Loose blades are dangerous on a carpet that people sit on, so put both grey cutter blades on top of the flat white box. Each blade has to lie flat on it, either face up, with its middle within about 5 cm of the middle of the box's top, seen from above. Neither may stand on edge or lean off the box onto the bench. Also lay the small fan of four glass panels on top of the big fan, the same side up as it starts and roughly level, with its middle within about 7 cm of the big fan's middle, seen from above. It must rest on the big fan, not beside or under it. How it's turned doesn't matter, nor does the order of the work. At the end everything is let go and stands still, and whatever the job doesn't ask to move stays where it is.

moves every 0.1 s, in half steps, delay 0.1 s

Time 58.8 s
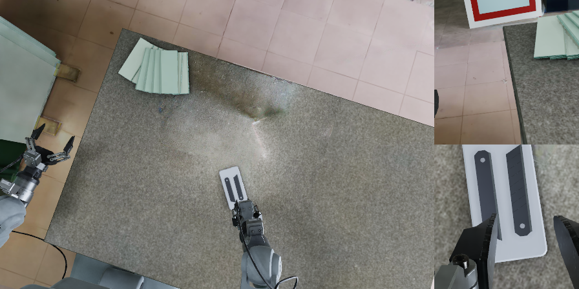C585 R522779226492589544599500517037e517670113 L373765286535529589593501463101e281775161

hold
hold
hold
hold
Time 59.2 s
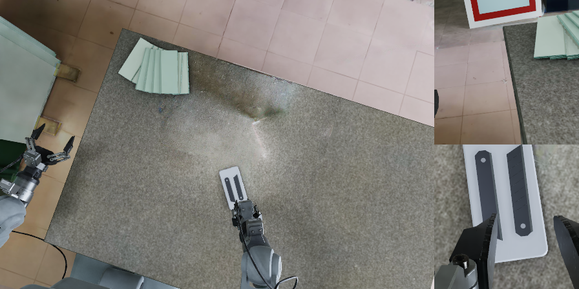C585 R522779226492589544599500517037e517670112 L373765286535529589593501463101e281775161

hold
hold
hold
hold
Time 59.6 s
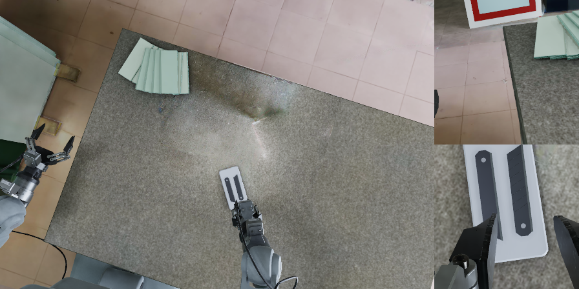C585 R522779226492589544599500517037e517670112 L373765286535529589593501463101e281775161

hold
hold
hold
hold
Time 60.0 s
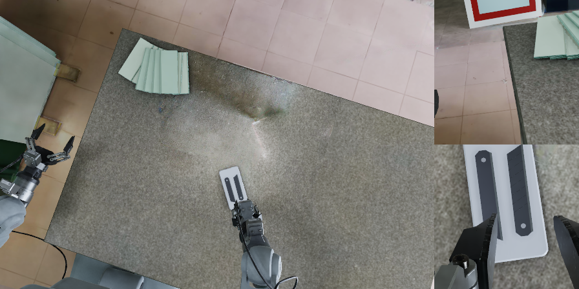C585 R522779226492589544599500517037e517670112 L373765286535529589593501463101e281775161

done
